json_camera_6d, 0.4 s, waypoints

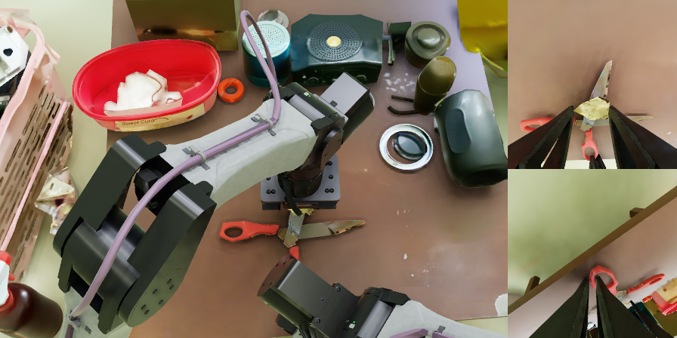R 72 191 809, -16 11 98, -86 -50 -8, 9. L 62 45 861, 3 39 92, 100 -2 -2, 45. Camera 833, -4 -42 -91
{"right": {"position": [0.072, 0.191, 0.809], "rotation": [-0.480, 0.861, -0.172, -0.864, -0.497, -0.081], "gripper": 0.009}, "left": {"position": [0.062, 0.045, 0.861], "rotation": [-0.008, -0.921, 0.389, 1.000, -0.019, -0.025], "gripper": 0.045}}

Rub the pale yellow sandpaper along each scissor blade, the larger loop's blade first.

{"right": {"position": [0.072, 0.191, 0.809], "rotation": [-0.478, 0.861, -0.173, -0.864, -0.496, -0.081], "gripper": 0.000}, "left": {"position": [0.062, 0.044, 0.858], "rotation": [-0.006, -0.922, 0.386, 0.999, -0.019, -0.031], "gripper": 0.042}}
